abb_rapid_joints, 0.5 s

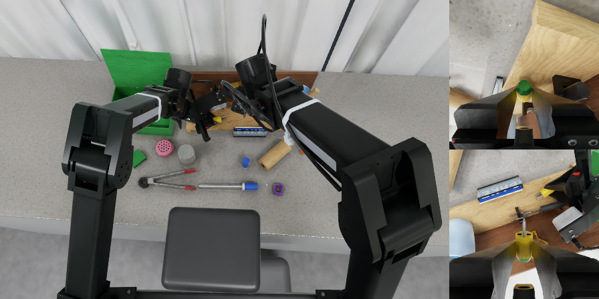R joints 24 115 84 -26 4 39, 463 -59 185, 48 13 -87, 21 94 25, 20. L joints -15 145 99 -21 29 51, 492 36 51, 19 -56 -81, 95 33 0, 20. Camera 90 -10 814, 37 2 -93, 0 -100 -2
T_ROB_R: MoveAbsJ [24.2,115.5,84.1,-25.9,3.9,38.7], vmax, fine, tool0;
T_ROB_R: g_MoveTo 19.9;
T_ROB_L: MoveAbsJ [-15.3,145.5,99.1,-21.2,28.7,51.1], vmax, fine, tool0;
T_ROB_L: g_MoveTo 19.8;

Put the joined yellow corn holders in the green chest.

T_ROB_R: MoveAbsJ [23.0,114.7,81.1,-20.9,-1.3,45.7], vmax, fine, tool0;
T_ROB_R: g_MoveTo 6.4;
T_ROB_L: MoveAbsJ [-13.0,133.2,92.6,-32.8,44.7,28.4], vmax, fine, tool0;
T_ROB_L: g_MoveTo 6.7;
